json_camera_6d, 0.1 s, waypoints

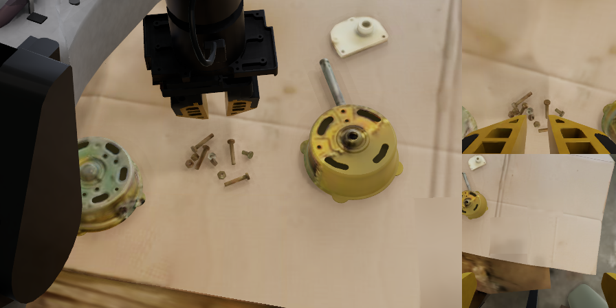R 295 -39 465, 6 6 100, 100 1 -6, 94. L -13 -44 785, 5 51 86, 100 -9 0, 14. Camera 705, -6 -51 -86
{"right": {"position": [0.295, -0.039, 0.465], "rotation": [0.012, -0.998, 0.058, 0.998, 0.009, -0.058], "gripper": 0.094}, "left": {"position": [-0.013, -0.044, 0.785], "rotation": [-0.080, -0.857, 0.508, 0.996, -0.092, 0.001], "gripper": 0.014}}

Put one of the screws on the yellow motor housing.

{"right": {"position": [0.295, -0.039, 0.465], "rotation": [0.012, -0.998, 0.058, 0.998, 0.009, -0.058], "gripper": 0.094}, "left": {"position": [-0.013, -0.044, 0.785], "rotation": [-0.092, -0.864, 0.494, 0.994, -0.112, -0.011], "gripper": 0.014}}
